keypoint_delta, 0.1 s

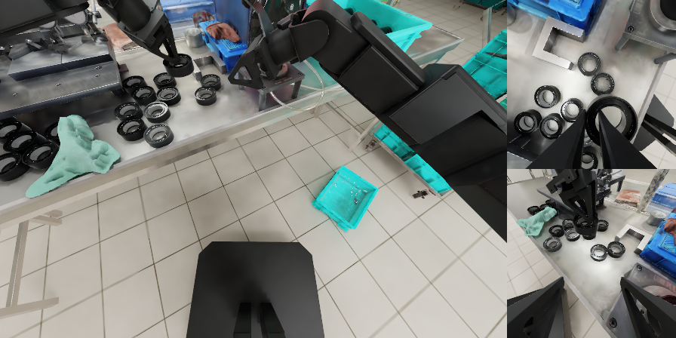R -26 207 382, -80 54 27, 32 0 95, 85. L -197 213 434, 26 91 31, 78 0 -63, 18. Base. Camera 343, 1 87 49, 100 -2 0

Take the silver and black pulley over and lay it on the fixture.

R524489488504511503515510509 L480496492483500515500500495 B500500500
